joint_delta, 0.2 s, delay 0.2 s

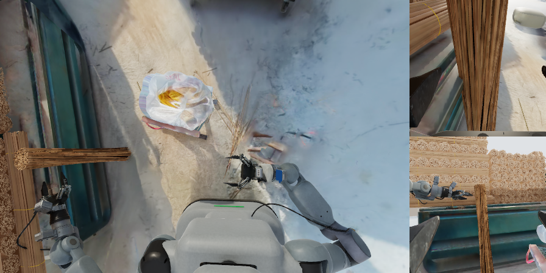R joints -74 46 3 110 49 26 -57, 252 18 501, 7 94 34, 100 -8 0, 101. L joints 137 -63 -105 -107 -80 8 20, 223 729 563, 90 39 -18, 42 -89 16, 100. Camera 324 -3 1412, 7 11 -99, 0 -99 -11

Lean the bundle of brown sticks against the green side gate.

R500500500500500500500501 L500501498499498501501501
